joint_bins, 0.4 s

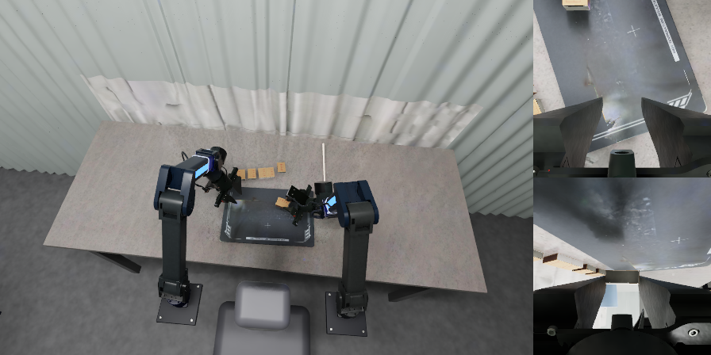R joints 10 128 51 20 -43 -47, 373 -70 77, 27 74 -61, -94 34 0, 37. L joints -7 127 85 -51 27 -77, 370 125 123, -14 -45 -88, -94 33 -1, 41. Camera -100 -21 1161, 48 3 -88, 6 -100 0

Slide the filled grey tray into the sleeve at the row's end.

128 128 128 128 128 128 78 129 127 127 127 128 129 125
